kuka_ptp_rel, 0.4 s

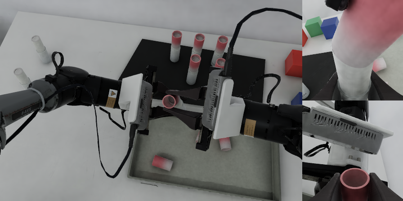R joints 15 102 -61 -86 -59 16, 349 -9 203, 22 94 -27, 79 -1 62, 24. L joints -17 120 -72 86 -63 -36, 382 -20 124, 11 -95 -29, -97 -4 -24, 23. Camera 91 -12 681, 47 8 -88, 17 -99 0

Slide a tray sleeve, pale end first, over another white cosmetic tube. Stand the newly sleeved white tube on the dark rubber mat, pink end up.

R: PTP_REL {A1 0.31, A2 0.77, A3 0.30, A4 0.93, A5 0.01, A6 13.48}
R: GRIP(13.3)
L: PTP_REL {A1 0.08, A2 0.06, A3 -0.16, A4 0.14, A5 -0.06, A6 -0.11}
L: GRIP(10.7)
